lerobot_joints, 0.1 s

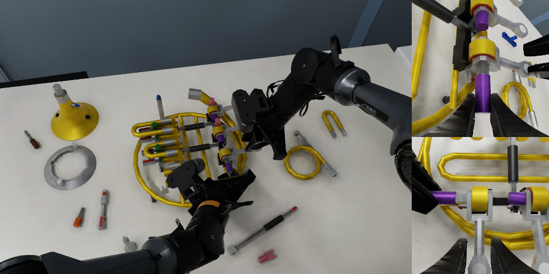R joints 11 111 -81 29 64 -94, 363 -122 129, -1 40 -92, 100 2 0, 21. L joints -60 106 -54 -73 -28 -4, 304 -69 96, 71 -49 -50, 3 -69 72, 14. Camera -5 37 736, 54 -9 -83, -17 -99 0
{"right_j1.pos": 11.4, "right_j2.pos": 110.5, "right_j3.pos": -81.2, "right_j4.pos": 28.9, "right_j5.pos": 63.9, "right_j6.pos": -94.3, "right_grip.pos": 21, "left_j1.pos": -60.2, "left_j2.pos": 105.7, "left_j3.pos": -53.7, "left_j4.pos": -72.9, "left_j5.pos": -28.1, "left_j6.pos": -4.1, "left_grip.pos": 14}

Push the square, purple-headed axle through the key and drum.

{"right_j1.pos": 11.4, "right_j2.pos": 110.5, "right_j3.pos": -81.2, "right_j4.pos": 28.9, "right_j5.pos": 63.9, "right_j6.pos": -94.3, "right_grip.pos": 21, "left_j1.pos": -59.0, "left_j2.pos": 106.5, "left_j3.pos": -54.9, "left_j4.pos": -72.9, "left_j5.pos": -27.6, "left_j6.pos": -3.1, "left_grip.pos": 0}
